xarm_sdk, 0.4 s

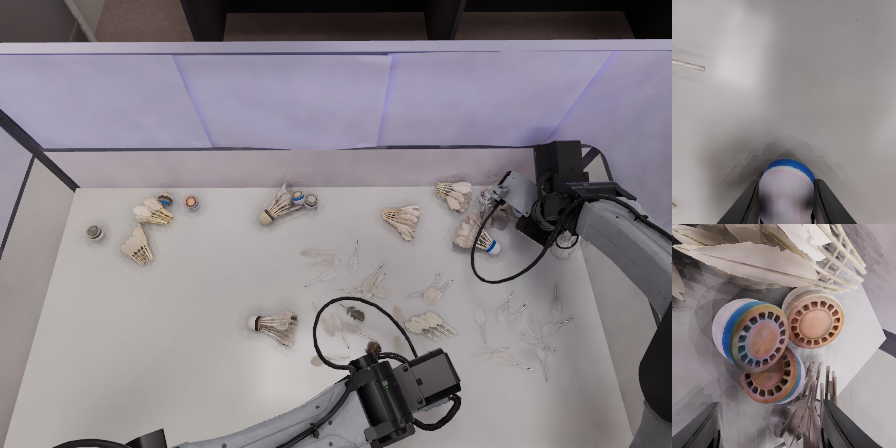R 496 -408 31, 34 -32 -88, 68 -57 47, 48. L 169 -85 18, -1 -12 -99, -94 -34 5, 25. Camera 142 -10 763, 43 -1 -90, -1 -100 0
right.set_servo_cartesian([495.9, -408.2, 31.2, 152.1, 1.1, 49.2])
right.set_gripper_position(419)
left.set_servo_cartesian([168.8, -85.0, 18.4, 176.9, -6.2, -69.5])
left.set_gripper_position(215)

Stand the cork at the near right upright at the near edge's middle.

right.set_servo_cartesian([502.9, -408.6, 16.0, 152.7, 0.3, 49.6])
right.set_gripper_position(422)
left.set_servo_cartesian([168.8, -85.0, 18.4, 176.9, -6.0, -69.5])
left.set_gripper_position(162)
